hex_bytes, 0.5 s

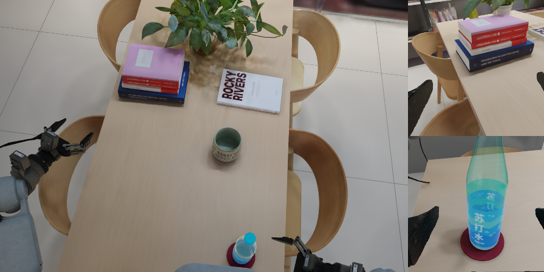R 200 1032 163, -90 28 33, 34 1 94, 99. L -372 1005 554, 45 27 85, 88 -1 -47, 100. Camera 1166, 2 89 46, 100 -2 0

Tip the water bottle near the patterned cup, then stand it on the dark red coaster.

8BB8097137FC7FA7F9000800800800800800800000
